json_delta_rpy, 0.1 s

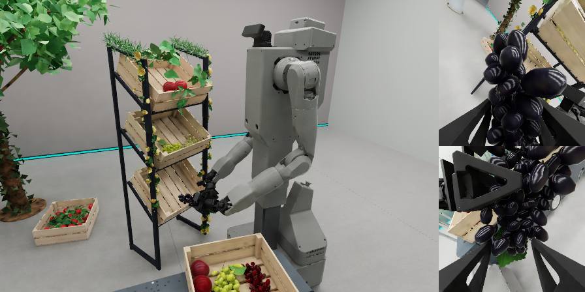R 390 -27 627, 44 84 -31, 70 -54 -47, 64. L 458 1 671, 52 -83 -22, -55 -52 65, 58. Camera 750 1244 1466, -31 -89 -34, -95 33 0

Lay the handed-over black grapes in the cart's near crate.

{"right": {"position": {"x": -0.7, "y": -1.7, "z": 0.2}, "grip": 0.76}, "left": {"position": {"x": 0.0, "y": 2.8, "z": 0.2}, "grip": 0.47}}
